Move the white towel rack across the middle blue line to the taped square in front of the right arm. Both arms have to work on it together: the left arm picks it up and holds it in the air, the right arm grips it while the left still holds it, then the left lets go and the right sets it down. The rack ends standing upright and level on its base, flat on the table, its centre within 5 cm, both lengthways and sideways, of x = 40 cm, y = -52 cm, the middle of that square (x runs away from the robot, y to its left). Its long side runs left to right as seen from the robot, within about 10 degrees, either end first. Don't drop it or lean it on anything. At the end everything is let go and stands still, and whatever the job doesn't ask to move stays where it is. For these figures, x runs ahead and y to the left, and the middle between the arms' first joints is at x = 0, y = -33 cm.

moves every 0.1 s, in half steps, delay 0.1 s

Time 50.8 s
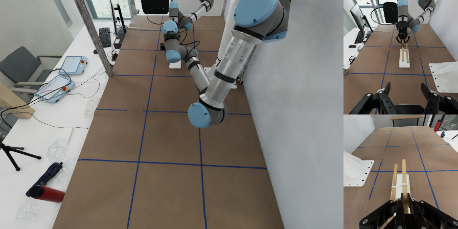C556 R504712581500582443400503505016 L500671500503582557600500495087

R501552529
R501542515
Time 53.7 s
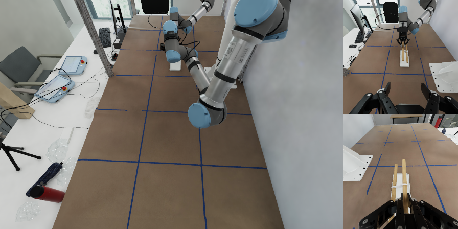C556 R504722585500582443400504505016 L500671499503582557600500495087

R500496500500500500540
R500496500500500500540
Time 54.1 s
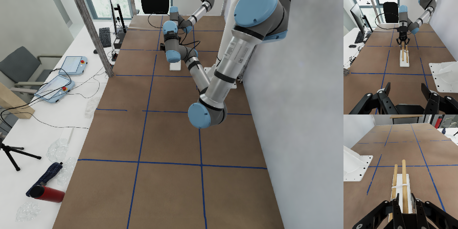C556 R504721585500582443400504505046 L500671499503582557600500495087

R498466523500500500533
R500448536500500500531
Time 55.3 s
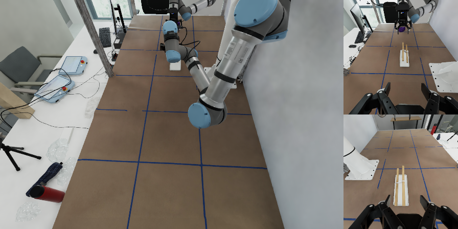C556 R504693600500582442400504505087 L500671499503582557600500495087

R500488504
R501496502
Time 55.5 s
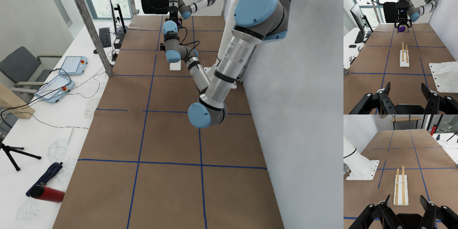C556 R504691601500582442400504505087 L500671499503582557600500495087

hold
hold
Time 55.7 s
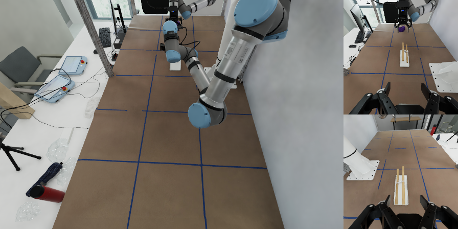C556 R504691601500582442400504505087 L500671499503582557600500495087

hold
hold
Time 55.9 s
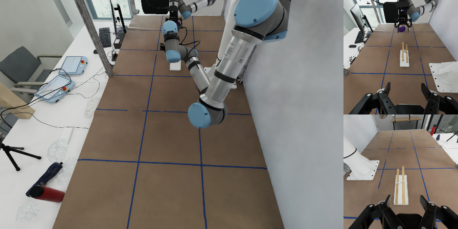C556 R504691601500582442400504505087 L500671499503582557600500495087

hold
hold
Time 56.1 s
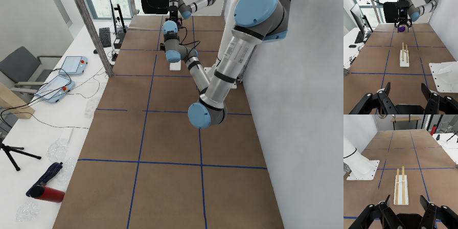C556 R504691601500582443400504505087 L500671499503582557600500495087

hold
hold
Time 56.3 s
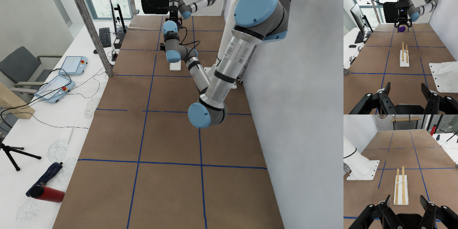C556 R504691601500582442400504505087 L500671499503582557600500495087

hold
hold
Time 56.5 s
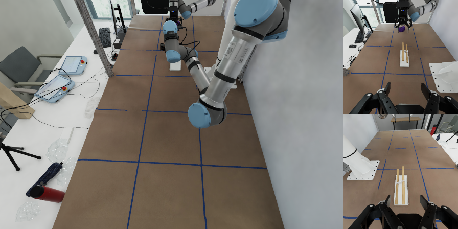C556 R504691601500582442400503505087 L500671499503582557600500495087

hold
hold
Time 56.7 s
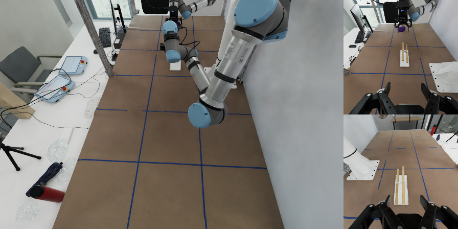C556 R504691601500582442400503505087 L500671499503582557600500495087

done
